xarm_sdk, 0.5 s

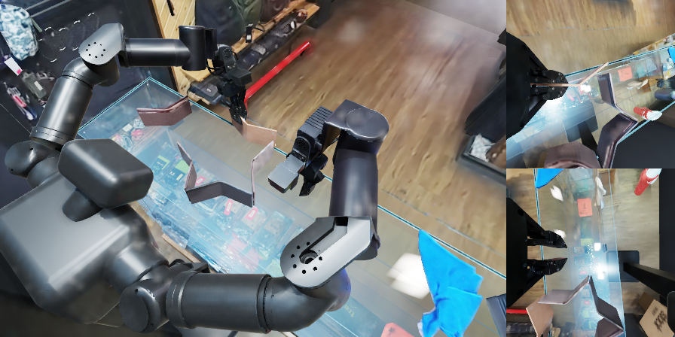R 420 -254 187, 0 1 -100, 0 100 1, 25. L 557 92 95, -10 -40 -91, -97 24 0, 4. Camera 48 -411 890, 40 35 -84, 66 -75 0
right.set_servo_cartesian([420.2, -254.4, 187.4, 179.5, -0.1, -179.8])
right.set_gripper_position(208)
left.set_servo_cartesian([556.9, 92.1, 94.9, 180.0, -24.1, -104.1])
left.set_gripper_position(37)

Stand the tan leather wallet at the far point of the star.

right.set_servo_cartesian([420.2, -254.3, 187.5, 179.5, -0.1, -179.8])
right.set_gripper_position(216)
left.set_servo_cartesian([538.1, 90.5, 92.8, 179.9, -24.2, -104.0])
left.set_gripper_position(0)
